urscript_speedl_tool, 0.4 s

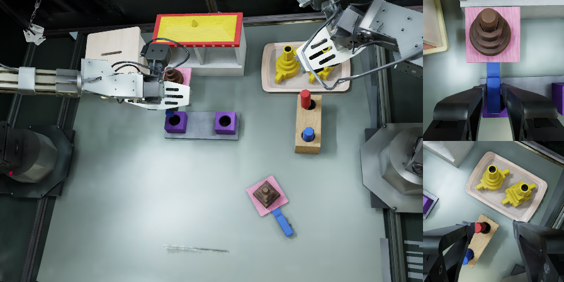R 104 632 399, -19 90 38, 91 1 42, 44. L -250 778 400, 3 94 34, 99 1 -13, 18. Camera 854, -17 92 35, 98 18 0

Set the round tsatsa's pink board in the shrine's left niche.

speedl(in_tool([0.000, 0.000, 0.000, 0.00, 0.00, 0.00]), a=5) # right
rq_move(80) # right
speedl(in_tool([-0.005, -0.002, 0.006, 0.00, 0.00, 0.00]), a=5) # left
rq_move(241) # left
